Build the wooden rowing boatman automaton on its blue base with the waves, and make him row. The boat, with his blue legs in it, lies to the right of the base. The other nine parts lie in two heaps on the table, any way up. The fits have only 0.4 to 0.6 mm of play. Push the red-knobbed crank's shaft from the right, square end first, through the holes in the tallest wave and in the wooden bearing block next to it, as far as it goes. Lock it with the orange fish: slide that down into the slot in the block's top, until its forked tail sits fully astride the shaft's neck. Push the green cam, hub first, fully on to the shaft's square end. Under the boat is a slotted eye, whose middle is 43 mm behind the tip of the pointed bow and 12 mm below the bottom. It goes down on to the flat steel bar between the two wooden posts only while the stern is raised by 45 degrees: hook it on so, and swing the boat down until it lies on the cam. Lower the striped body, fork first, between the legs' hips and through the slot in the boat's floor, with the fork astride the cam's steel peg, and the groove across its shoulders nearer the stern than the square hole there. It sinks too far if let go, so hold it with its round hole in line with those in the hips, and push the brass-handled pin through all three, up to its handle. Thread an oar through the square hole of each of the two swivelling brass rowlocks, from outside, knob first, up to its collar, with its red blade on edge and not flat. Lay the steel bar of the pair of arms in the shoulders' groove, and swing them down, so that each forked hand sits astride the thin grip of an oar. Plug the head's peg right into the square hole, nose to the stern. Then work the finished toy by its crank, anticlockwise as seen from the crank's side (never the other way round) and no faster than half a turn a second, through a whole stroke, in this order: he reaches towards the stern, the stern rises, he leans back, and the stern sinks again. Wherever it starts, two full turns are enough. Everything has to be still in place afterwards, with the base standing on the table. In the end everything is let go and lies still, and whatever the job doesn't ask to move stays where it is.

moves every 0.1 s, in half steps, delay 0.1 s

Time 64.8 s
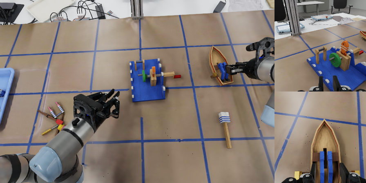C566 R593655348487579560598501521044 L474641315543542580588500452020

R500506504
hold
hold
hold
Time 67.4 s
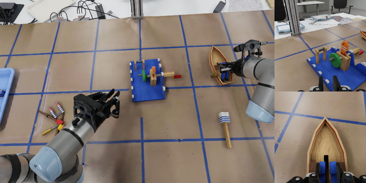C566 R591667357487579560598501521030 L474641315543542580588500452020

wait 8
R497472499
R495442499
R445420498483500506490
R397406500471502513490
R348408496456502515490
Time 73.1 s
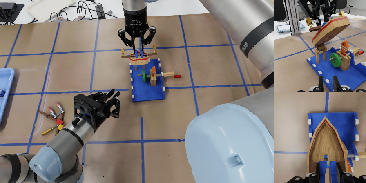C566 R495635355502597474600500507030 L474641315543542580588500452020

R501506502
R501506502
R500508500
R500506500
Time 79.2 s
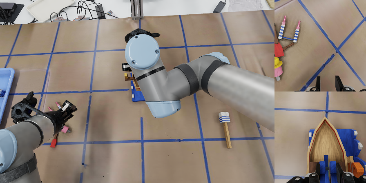C566 R497646343496590544600500508030 L431650299506585553560454566028

L374522450452396471500
L374522450453394473500
L374522450452394475500
L376522449453392477500
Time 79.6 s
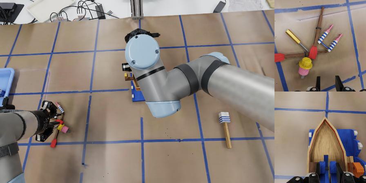C566 R497646343496590544600500508030 L414654293498595532514468594028

L377522451454392481500
L378524450453392484500
L401544460462412488500
L423562470471434492500
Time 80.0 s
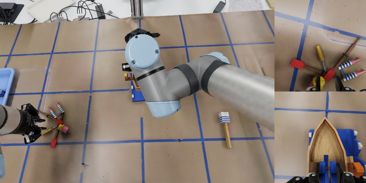C566 R497646343496590544600500508030 L399656287496599512469487594028

L451556481482460494500
L472542489489478497500
L484526493495488499500
L492514495497494499500
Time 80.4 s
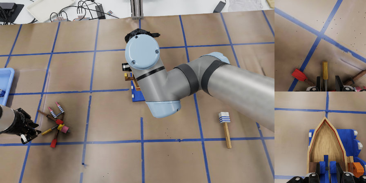C566 R497646343496590544600500508030 L392662285498600502450497586028

L496508498
L499504498
hold
hold
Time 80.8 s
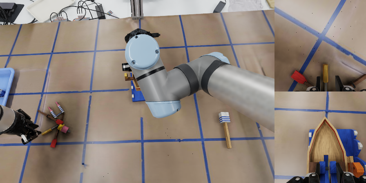C566 R497646343496590544600500508030 L391664284498600501447498585028

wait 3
L500520500504500500500
L502540499509500499500
L500556500509500499500
L501566502509502499500
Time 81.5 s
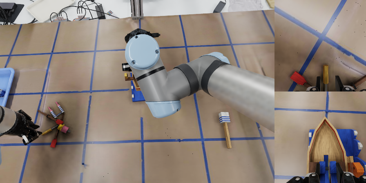C566 R497646343496590544600500508030 L391666284498600503447497585028

L501564502507502500500
L499558503
L499548503
L499538503
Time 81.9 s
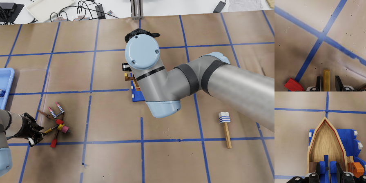C566 R497646343496590544600500508030 L391673284498600506448494585028

L501526502
L500516500
L500508500499500498471
L500504500499500498471
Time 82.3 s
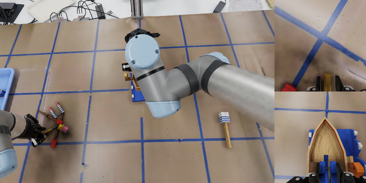C566 R497646343496590544600500508030 L391677284498600506448494585028

L500502500499500498471
hold
L501500502500500500484
L501500502500500500488
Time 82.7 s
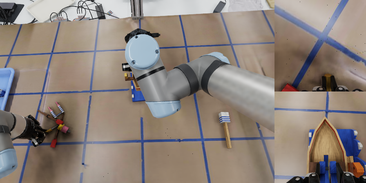C566 R497646343496590544600500508030 L391677284498600506448494585012

L501500502500500500488
L500500500500500500488
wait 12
L501472502
L501444502
L531436540
L558438577499500498490
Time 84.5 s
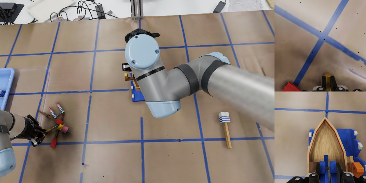C566 R497646343496590544600500508030 L391676284499600505448495585012

L596456608496500498490
L623474629
L648490632493500497490
L665500629495500499490
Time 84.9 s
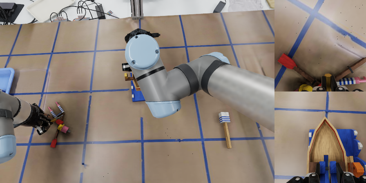C566 R497646343496590544600500508030 L401669295499600505448496585012

L674508617493500500490
L676512604493500500490
L660516583
L643518565
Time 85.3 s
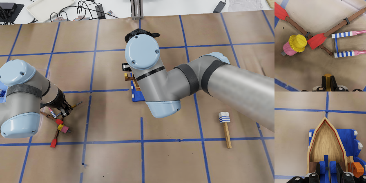C566 R497646343496590544600500508030 L420669310500600502448499585012

L605528546
L572538529
L542542519
L523542512
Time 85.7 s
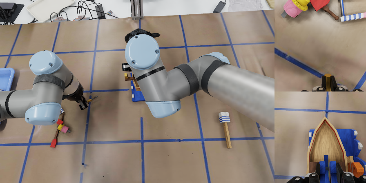C566 R497646343496590544600500508030 L434673316500600500448500585012

L511532507
L505522504
L504512502
L501508502
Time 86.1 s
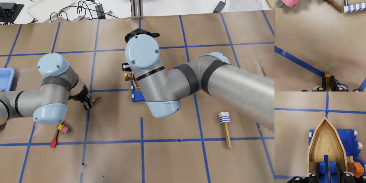C566 R497646343496590544600500508030 L436676317500600500448500585012

L500504500
hold
hold
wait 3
R500500496500500500514 L500500500500500500514
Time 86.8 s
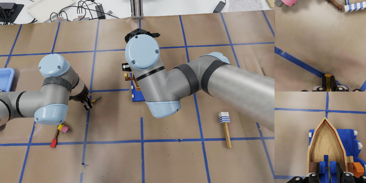C566 R497646343496590544600500508030 L436677317500600500448500585012

R500500496500500500511 L500500500500500500511
R500500496500500500511 L500500500500500500511
R500500496500500500511 L500500500500500500511
R499498498500500500507 L500500500500500500506
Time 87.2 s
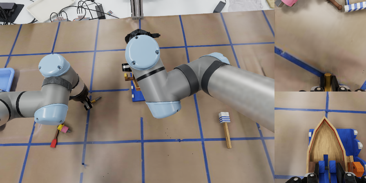C566 R497646343496590543600500508037 L436677317500600500448500585020

R497496499
R497496499
R497496499
R500496500
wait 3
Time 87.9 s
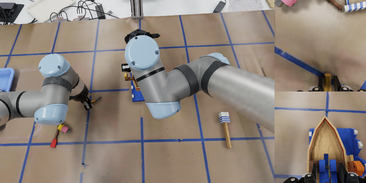C566 R496646343496590543600500508040 L436677317500600500448500585022

R502470487
R502442473
R522418456493514504500
R539404441486528508500
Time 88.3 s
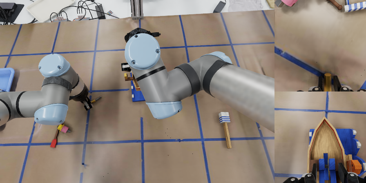C566 R497643342496590544600500507040 L436677317500600500448500585022

R564422440476556515500
R586444441469578521500
R601466446462596526500
R610484450460606527500
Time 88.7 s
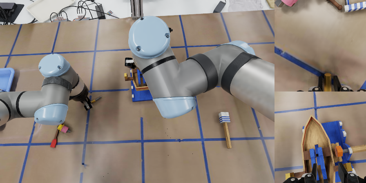C566 R502634336499593538600504493040 L436677317500600500448500585022

R615496451457612526500
R616502453456616524500
R616506453458618523500 L503470501
R616510453459618520500 L504440500
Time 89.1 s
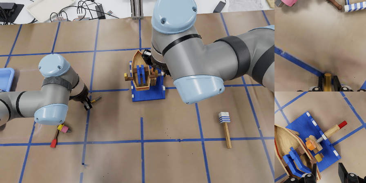C566 R517632329501598519582510444040 L436677317500600500448500585022

R615512454458618519500 L550414490500520500500
R613514455458618516500 L595398482500540500500
R613518455457620514500 L642402472500562500500
R610518454456620513500 L677412465500576500500
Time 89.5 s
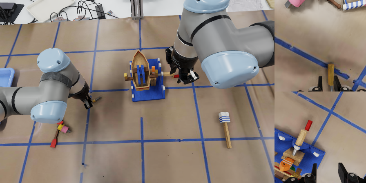C566 R531633323498600502545502411040 L441669316500600500453500589022

R610522454456620513500 L698422459500584500500
R610524454455620511500 L710432457500588500500
R610526454454618509500 L716440455500592500500
R608528455453618507500 L720446453502594499500
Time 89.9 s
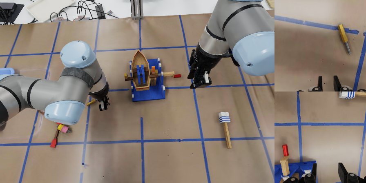C566 R544636318490599486497486401040 L464660311500600500485500599022

R608528455450618507500 L721456452500594500500
R608530455449616505500 L721462452500594500500
R607532456447616504500 L723468451500594500500
R607534456447616504500 L725474450500596500500
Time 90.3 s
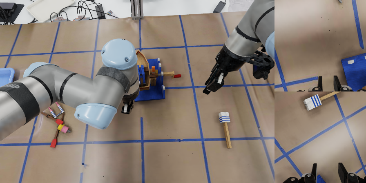C566 R558639313477594475452467419040 L490654306500600500524500597022

R605538457442614505500 L726480452500596500500
R605540457442614505500 L726484452500596500500
R606542459438612505500 L726490452500596500500
R606542459438612505500 L726496452500596500500
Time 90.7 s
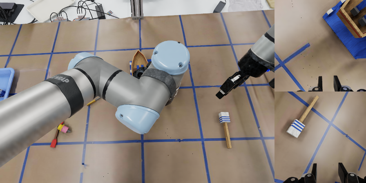C566 R571642308462587469423452459040 L517651300500600500560500580022

R606544459433610506500 L726502449500596500500
R606546459431608507500 L726506449500596500500
R606548459430606508500 L726514449500596500500
R606550459429604510500 L725518450500596500500
